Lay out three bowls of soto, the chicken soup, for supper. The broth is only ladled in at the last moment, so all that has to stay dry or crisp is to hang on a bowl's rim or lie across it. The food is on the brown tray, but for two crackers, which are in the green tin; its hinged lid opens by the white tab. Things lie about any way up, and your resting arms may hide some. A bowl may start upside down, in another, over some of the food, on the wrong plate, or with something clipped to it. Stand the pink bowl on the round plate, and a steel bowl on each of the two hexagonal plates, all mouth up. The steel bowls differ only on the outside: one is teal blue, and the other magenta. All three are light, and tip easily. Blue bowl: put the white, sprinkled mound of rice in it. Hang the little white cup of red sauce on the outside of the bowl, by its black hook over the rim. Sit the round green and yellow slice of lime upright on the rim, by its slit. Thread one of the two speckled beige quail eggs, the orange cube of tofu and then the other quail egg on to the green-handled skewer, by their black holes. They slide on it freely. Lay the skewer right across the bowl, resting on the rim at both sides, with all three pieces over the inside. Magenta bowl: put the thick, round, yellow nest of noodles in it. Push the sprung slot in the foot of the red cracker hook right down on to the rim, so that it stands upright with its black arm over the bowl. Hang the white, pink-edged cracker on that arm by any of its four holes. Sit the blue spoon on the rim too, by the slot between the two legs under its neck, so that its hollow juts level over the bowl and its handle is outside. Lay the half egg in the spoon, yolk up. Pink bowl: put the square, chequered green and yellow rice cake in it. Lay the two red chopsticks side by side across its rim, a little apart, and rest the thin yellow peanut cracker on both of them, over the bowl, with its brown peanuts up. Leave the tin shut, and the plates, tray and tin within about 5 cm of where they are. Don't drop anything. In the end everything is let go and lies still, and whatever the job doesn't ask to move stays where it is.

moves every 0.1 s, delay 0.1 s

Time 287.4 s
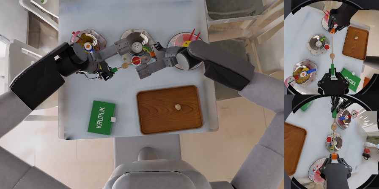C581 R509704330461585535462450578022e604639267 L466707311528595511539499408015e396623244

hold
hold
R496501498499499502490
R493504497499499503490
R493504497
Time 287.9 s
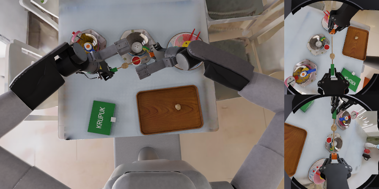C581 R507705330459584534463450578022e604639267 L466707311528595511539499408015e396623244

R493503497
R492501497
R492500496
R490500495
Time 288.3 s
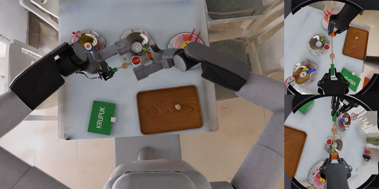C581 R505705329459584534463450578022e602640268 L466707311528595511539499408015e396623244

R487500495
R482500492
R479500491
R478500490
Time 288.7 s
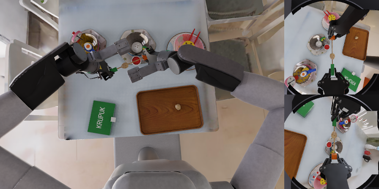C581 R499706326459584534463450578022e599641270 L466707311528595511539499408015e396623244

R478500490
R478500490
R478501490
R479501490e486509506
